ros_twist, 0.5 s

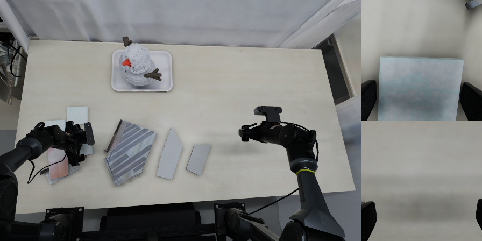R 307 -370 155, 26 1 -97, 3 -100 0, 98. L 273 275 15, 3 -11 -99, -97 -23 0, 86. Camera 154 -1 871, 25 -13 -96, -1 -99 13

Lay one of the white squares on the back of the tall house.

right_twist: {linear: {x: 0.000, y: 0.000, z: 0.000}, angular: {x: 0.00, y: 0.00, z: 0.00}}
right_gripper: {position: 0.099}
left_twist: {linear: {x: -0.001, y: 0.000, z: -0.001}, angular: {x: 0.00, y: 0.00, z: 0.00}}
left_gripper: {position: 0.037}
